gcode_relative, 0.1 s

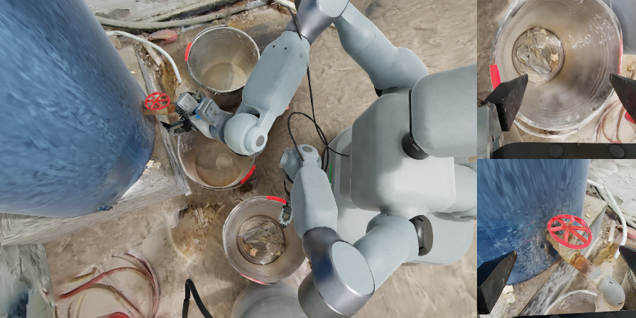R 645 -72 701, 77 -36 -53, -43 -90 0, 100. L 249 188 470, -3 44 -90, 32 86 40, 79. Camera 408 255 1516, 3 -24 -97, -99 -11 0

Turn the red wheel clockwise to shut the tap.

T1 G91 G1 X0.1 Y-0.3 Z0.1 A0.0 B0.0 C0.0 S101.1
T2 G91 G1 X0.0 Y0.0 Z0.0 A0.0 B0.0 C0.0 S79.9
